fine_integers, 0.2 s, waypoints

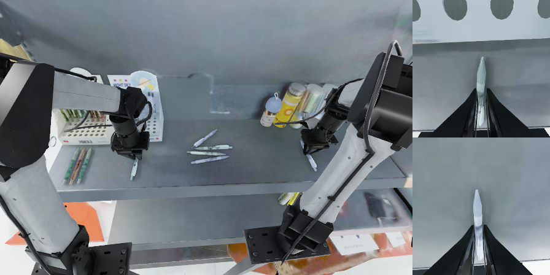R 282 -448 1, 1 0 -100, -2 -100 0, 15. L 300 158 11, 1 0 -100, -3 -100 0, 15. Camera -84 -1 565, 62 -11 -77, -11 -99 5
28179,-44800,54,31398,-374,82,1502,29995,15813,1111,-31387,527,-111,1522

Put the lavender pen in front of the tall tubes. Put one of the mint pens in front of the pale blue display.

28217,-44910,311,31368,-398,154,2427,29867,15844,1591,-31404,527,-122,2428
